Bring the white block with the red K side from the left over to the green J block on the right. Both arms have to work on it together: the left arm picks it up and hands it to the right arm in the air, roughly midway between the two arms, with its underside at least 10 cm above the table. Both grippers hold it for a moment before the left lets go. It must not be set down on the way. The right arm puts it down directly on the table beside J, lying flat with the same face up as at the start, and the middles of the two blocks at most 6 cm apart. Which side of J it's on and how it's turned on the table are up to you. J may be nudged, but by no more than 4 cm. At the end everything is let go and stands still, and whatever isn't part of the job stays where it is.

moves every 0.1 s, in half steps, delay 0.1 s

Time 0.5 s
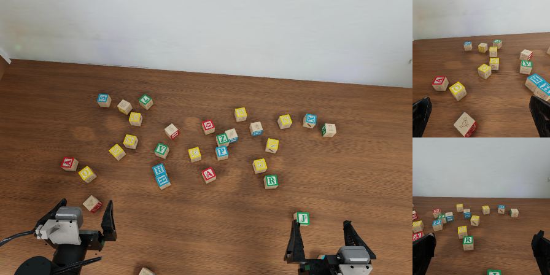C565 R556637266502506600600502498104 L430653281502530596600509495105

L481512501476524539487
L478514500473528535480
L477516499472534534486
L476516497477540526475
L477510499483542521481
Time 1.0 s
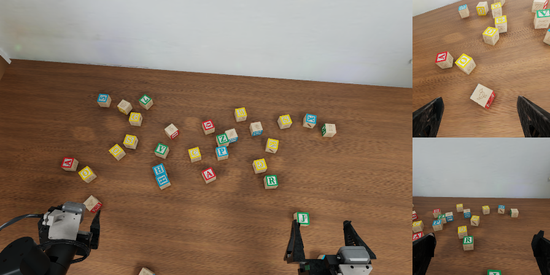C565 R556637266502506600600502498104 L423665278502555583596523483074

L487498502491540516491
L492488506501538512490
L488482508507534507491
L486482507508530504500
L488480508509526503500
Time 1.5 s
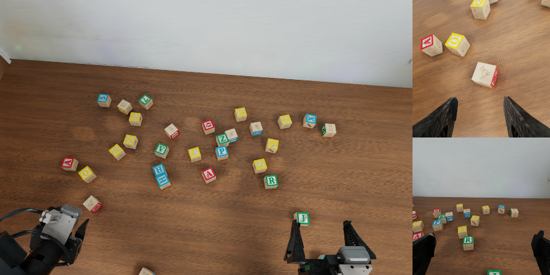C565 R556637266502506600600502498104 L418671275511566574591523466052

L490476514511522505500
L489474515513518505500
L486474512514516503500
L482476510513514501500
L484476511514514500500
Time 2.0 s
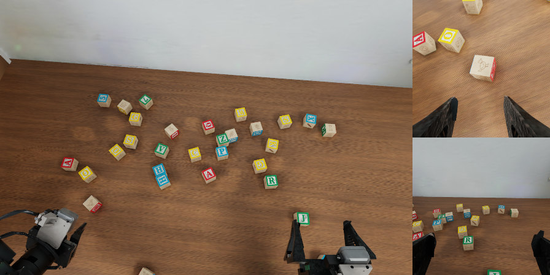C565 R556637266502506600600502498104 L416673273519567572588520457052

L487474514514512503500
L491472516512510504500
L494472516512508504500
L491474516511506502500
L492476513508504502500
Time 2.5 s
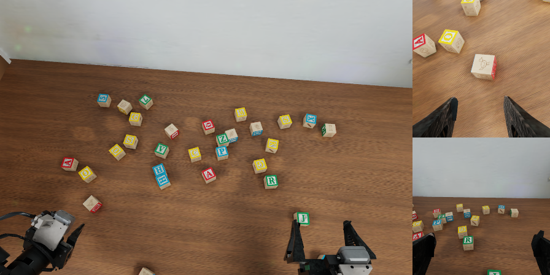C565 R556637266502506600600502498104 L415673273522565572587521454052

L490476514508504502500
L494480512508504502500
L497488507
L499496503
L498496501
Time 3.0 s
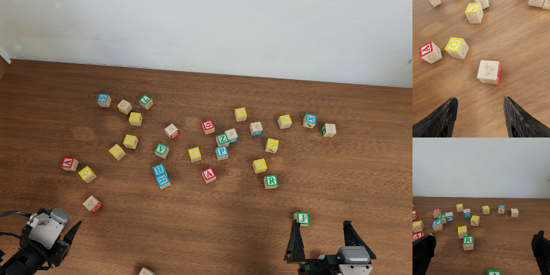C565 R556637266502506600600502498104 L414670274523563574586523454052

hold
hold
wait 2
L502506506496502498500
L504510509494504495500
L509522520488512489500
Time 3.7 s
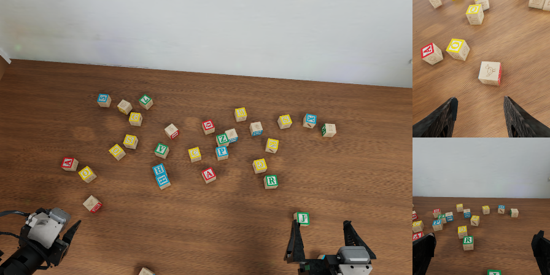C565 R556637266502506600600502498104 L414670275525562574585522453052

L514530527484518487500
L510522522489514491500
L512520518491514494500
L515518519491514494500
L518522519490516492500
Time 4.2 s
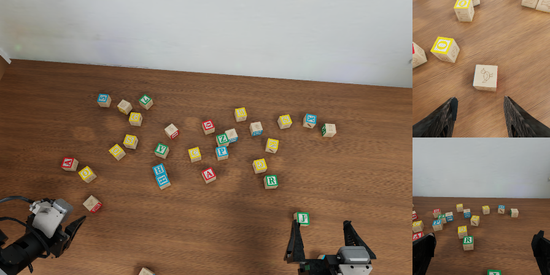C565 R556637266502506600600502498104 L415674279536566566583510445052

L516520516491514494500
L516516509492510496500
L515514507494510495500
L516514506494510495500
L517516507491510494500
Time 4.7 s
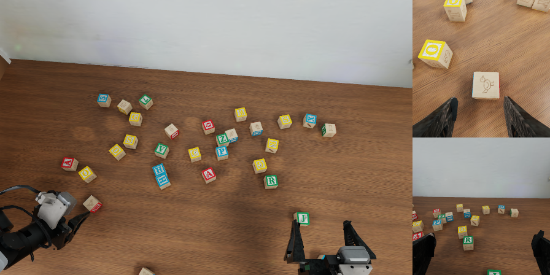C565 R556637266502506600600502498104 L416676282542567561579505439052

L519514506493510493500
L515512504495508496500
L513508501496506498500
L512504499
L509504499
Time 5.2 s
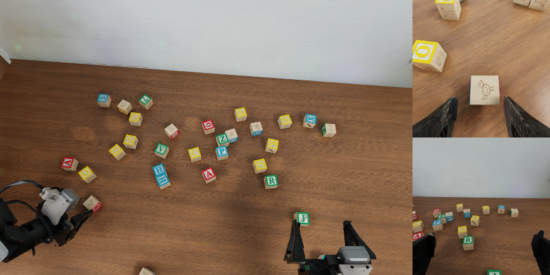C565 R556637266502506600600502498104 L418678283547568557577500436052

L509506499
L511506498
L508506497
L505504497
L503504498
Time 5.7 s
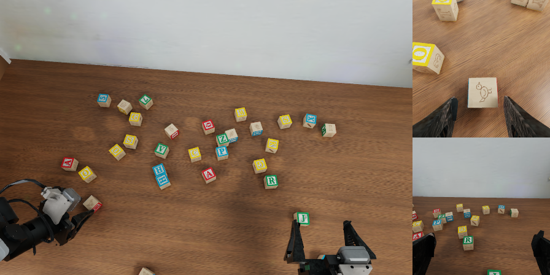C565 R556637266502506600600502498104 L419678283548568555576500435052

L503502498
L503502498
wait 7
L500506500
L501510502
L503510501
L503508501
L502506499
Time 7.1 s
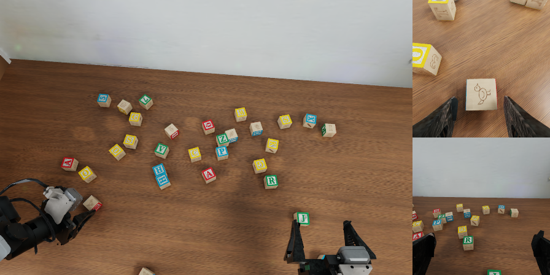C565 R556637266502506600600502498104 L419679284548568555575499434052

L501506497
L501506497
L501504497
L501504497
hold
hold
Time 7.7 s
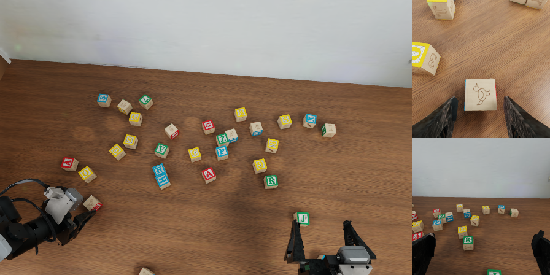C565 R556637266502506600600502498104 L419680284548568555575499434052

hold
hold
hold
L500500500500500500460
L500500500500500500460
L500500500500500500469
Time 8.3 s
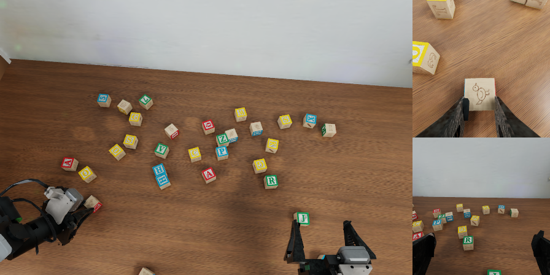C565 R556637266502506600600502498104 L419680283549568555576499435032

L500500500500500500469
L500500500500500500469
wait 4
R499502506499494498500 L500494500504500502490
R498504511499490498500 L500486500506500505490
R486506522495478496500 L500472500511500509490
